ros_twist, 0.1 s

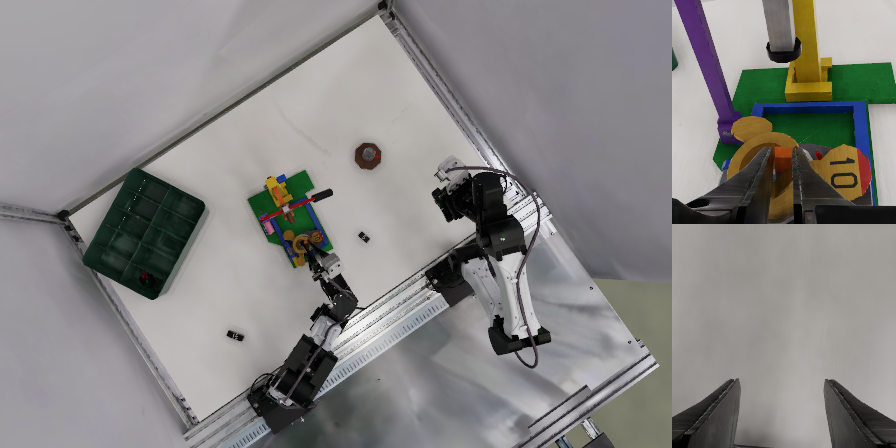R 189 -334 220, 66 6 -75, 10 -100 1, 49. L 282 21 120, 100 -3 1, -3 -99 -12, 10. Camera 205 -15 1425, 6 -4 -100, -56 -83 0

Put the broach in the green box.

right_twist: {linear: {x: 0.000, y: 0.000, z: 0.000}, angular: {x: 0.00, y: 0.00, z: 0.00}}
right_gripper: {position: 0.049}
left_twist: {linear: {x: 0.001, y: 0.035, z: 0.016}, angular: {x: -0.36, y: 0.01, z: -0.23}}
left_gripper: {position: 0.000}
